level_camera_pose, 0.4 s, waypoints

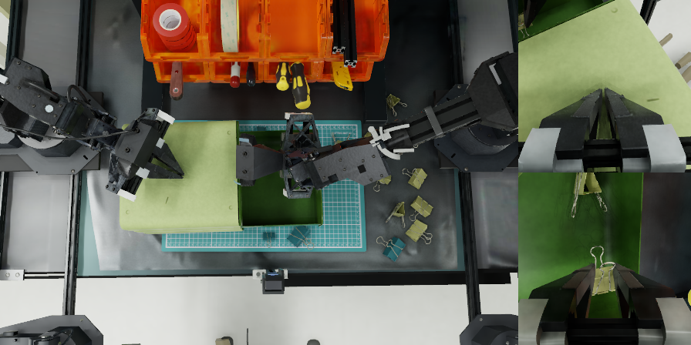R 60 863 203, -15 91 38, 1 -38 93, 15. L -141 771 137, 68 67 -30, -40 -1 -91, 0. Camera 1008, 0 98 18, 100 0 0
R515716301485591538501462593015 L465693284568567470460499409000

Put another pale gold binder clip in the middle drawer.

R516719302485591538502462592030 L464695285566570471460499408000
